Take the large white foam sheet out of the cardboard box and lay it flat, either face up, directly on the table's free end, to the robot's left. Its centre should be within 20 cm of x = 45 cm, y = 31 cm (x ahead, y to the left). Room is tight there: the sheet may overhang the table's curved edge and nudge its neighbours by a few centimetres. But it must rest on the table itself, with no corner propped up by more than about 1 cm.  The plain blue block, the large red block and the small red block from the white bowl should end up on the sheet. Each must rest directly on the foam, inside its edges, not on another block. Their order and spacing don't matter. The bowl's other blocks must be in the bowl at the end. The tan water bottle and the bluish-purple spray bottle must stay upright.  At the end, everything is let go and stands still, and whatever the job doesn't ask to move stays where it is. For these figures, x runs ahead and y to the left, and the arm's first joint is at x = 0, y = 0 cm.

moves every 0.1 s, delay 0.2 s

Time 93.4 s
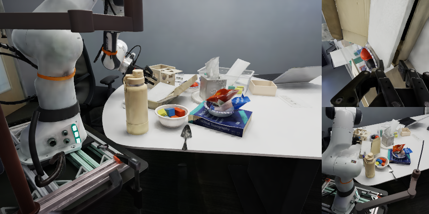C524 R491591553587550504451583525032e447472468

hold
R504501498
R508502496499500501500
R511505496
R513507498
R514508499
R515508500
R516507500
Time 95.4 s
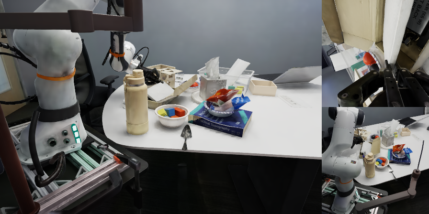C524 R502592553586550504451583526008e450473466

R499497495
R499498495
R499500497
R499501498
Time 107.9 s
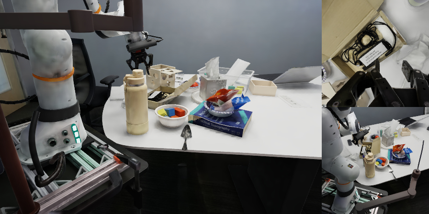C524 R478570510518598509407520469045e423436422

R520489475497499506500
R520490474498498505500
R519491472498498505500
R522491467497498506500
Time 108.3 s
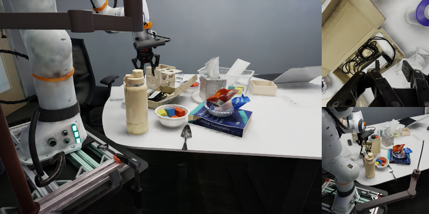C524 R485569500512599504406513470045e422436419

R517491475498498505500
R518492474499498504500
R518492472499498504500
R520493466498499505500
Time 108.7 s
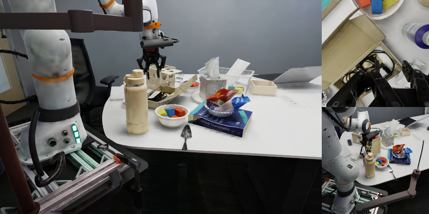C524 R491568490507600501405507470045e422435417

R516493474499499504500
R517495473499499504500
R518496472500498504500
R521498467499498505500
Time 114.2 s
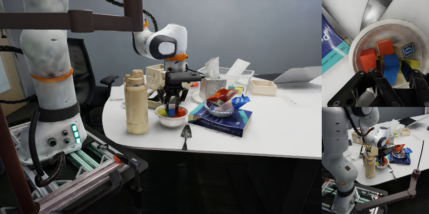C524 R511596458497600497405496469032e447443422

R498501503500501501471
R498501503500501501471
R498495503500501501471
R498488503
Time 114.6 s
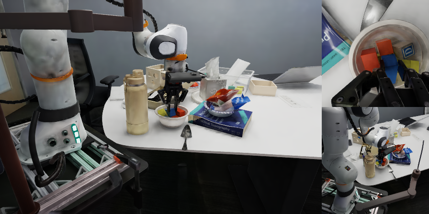C524 R512596458497600497405496469029e447442422

R493470500
R486453497
R479436497
R473427498
R463431514502500501490
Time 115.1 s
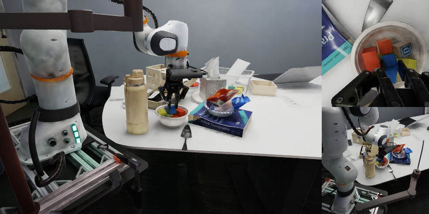C524 R512589458497600496405496470029e441440420

R456439529503500501490
R455457539504500501490
R457472543504501501490
R461483541504502502490
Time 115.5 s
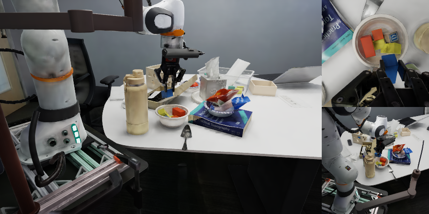C524 R505570465497600498405497469029e428436415

R470490529502502502490
R472492529502502503490
R472492532503503503490
R470491539504503503490
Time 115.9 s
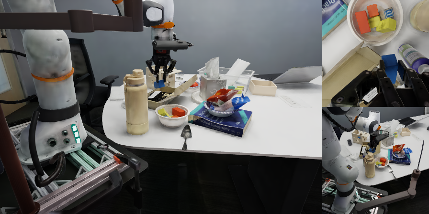C524 R498567476498600500405498470029e422435414

R474491533503502502490
R474494535503502502490
R473496537503502502490
R470498542504503502490
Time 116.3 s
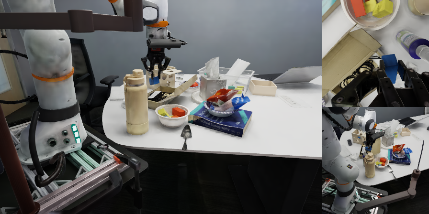C524 R491566486497600503404498471029e421435415

R475500535504502502490
R475503536504502502490
R474506538504502503490
R471507543505503503490
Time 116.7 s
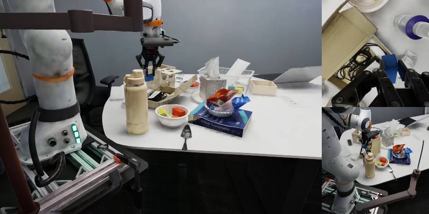C524 R485565496497600506404499472029e421435417

R475506536504503503490
R474508536504503502490
R473509537505503502490
R470511541505503502490
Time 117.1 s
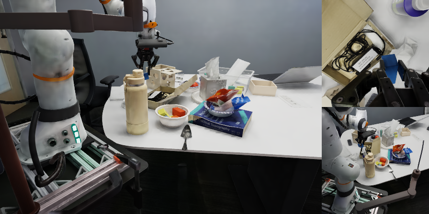C524 R478567505496600509404499473029e423436420

R474509533504502503490
R473510534504502503490
R473511536505502503490
R470512540505503502490
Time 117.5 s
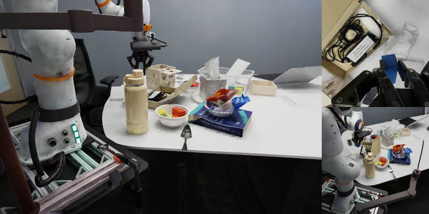C524 R471570515496599513403499474029e425437424

R473510533504502502490
R472511534504502503490
R472512536504502502490
R470513539505503502490
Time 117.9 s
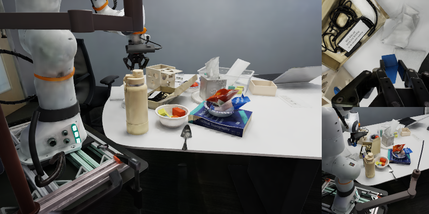C524 R463574526495598518403500476029e429439430

R475511532504502502490
R474512533503502502490
R474512535503502502490
R471512539504502501490
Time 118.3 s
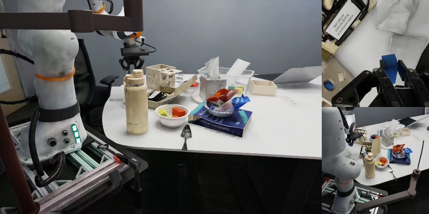C524 R457577534494597522403500478029e431441434

R475511532504501501490
R474512533504501501490
R475512534504502502490
R473513538504502501490
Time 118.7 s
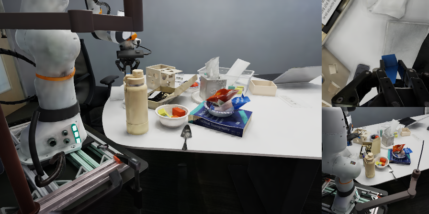C524 R449580544494596526402500479029e433445441

R478511531503502501490
R477514532503502501490
R477516533503502501490
R475518536503502501490
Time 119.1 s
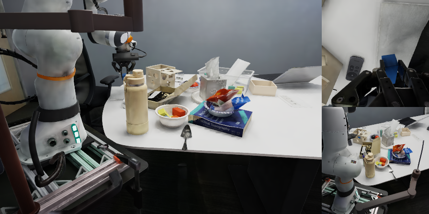C524 R442583554494595530402500480029e434449448

R479524531503502501490
R484527524
R490528517
R494522512
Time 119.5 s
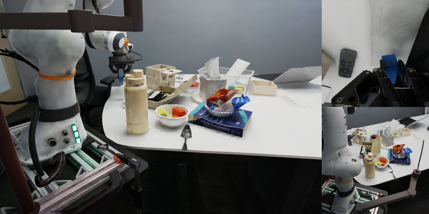C524 R436589561493594533402500481029e434453455

R497517508
R498513506
R498511504
R497510504
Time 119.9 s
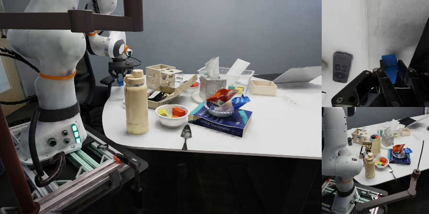C524 R436596563493594533402499482029e435458460

R497510503
R497509503
R497509503
R497507503
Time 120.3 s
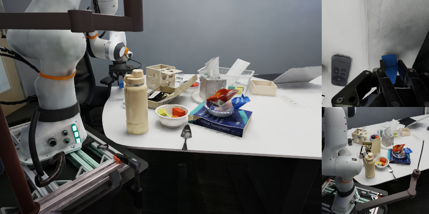C524 R436599563493594533402499482029e436460462

R497504503
R497502503
R497500502
R497499502
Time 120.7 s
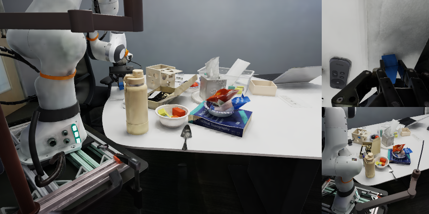C524 R436601563493594533402499482029e436461463

R497499502
R497499502
R497499501
R498499501
hold
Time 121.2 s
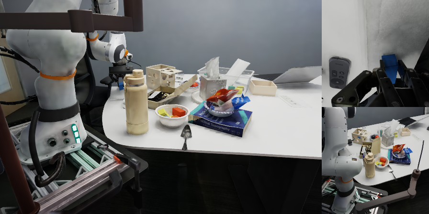C524 R435601564493594533402499482029e436461463

hold
hold
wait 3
R500499499500500500516
R500499499500500500516
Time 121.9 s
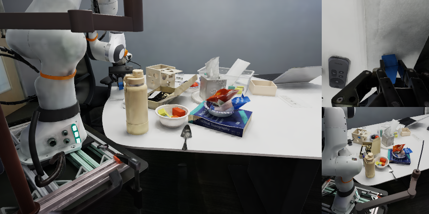C524 R435601564494594533402500482029e435461463

R500499499500500500516
R500498499500500500509
R500489497
R501479495
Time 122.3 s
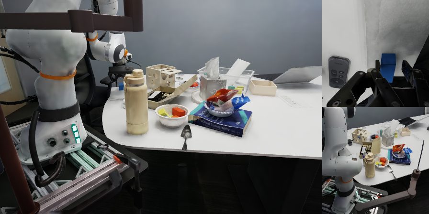C524 R435601564494594533402500482045e435461463

R507463487500499500491
R513451478499498500491
R521457464497497500493
R528467455495495500500
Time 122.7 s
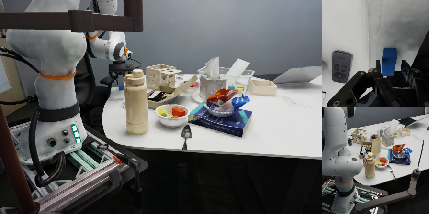C524 R436594565494593535401500483035e436458459

R530478450495494500500
R521488458496494500500
R519490459496494500500
R518490459496493500500
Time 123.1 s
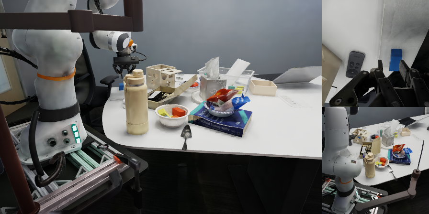C524 R447586555494594533402500481035e439451450

R521487457496493500500
R518488463496494500500
R520487462496494500500
R520487461497494500500
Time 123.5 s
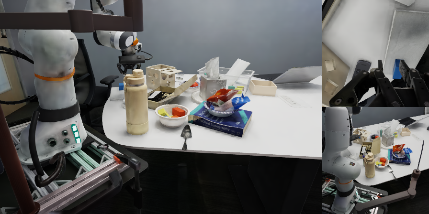C524 R455583545493595530403500477035e440447442

R523486458497493500500
R518488464497494500500
R518488463497494500500
R518487462497494500500
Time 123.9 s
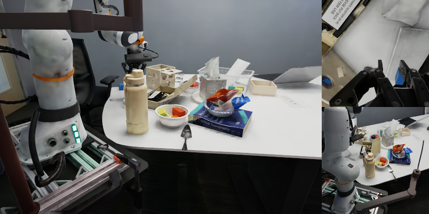C524 R463581536492596527404500473035e440444436

R521486459497493500500
R517488465497494500500
R518487465497494500500
R518487464497494500500
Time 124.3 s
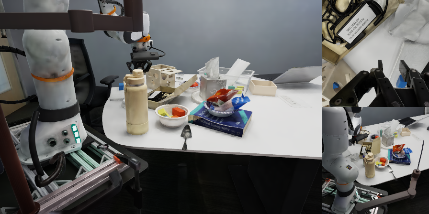C524 R471578527492597525405500470035e438442431

R521487461497493501500
R517488467498494501500
R518488466498494500500
R520489465498493500500
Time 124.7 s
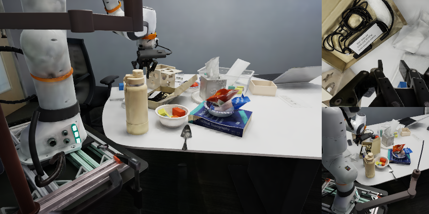C524 R478576519491597522406499467035e435440428

R522488461498493501500
R517490468498494501500
R518489467498494501500
R519489467498493501500
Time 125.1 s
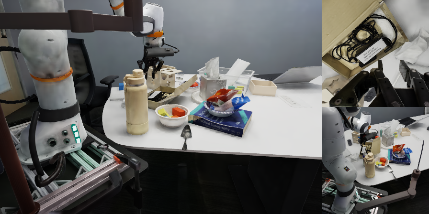C524 R487573509491598519407499463035e433438424

R523489463498492501500
R518490470498493501500
R520491470498493501500
R522491469497492500500
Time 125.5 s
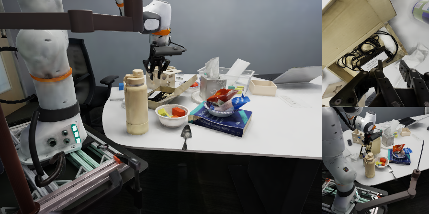C524 R494571500491598517408498460035e432438422

R526490466497491500500
R521491472498492501500
R522492472498492501500
R523492470497492501500
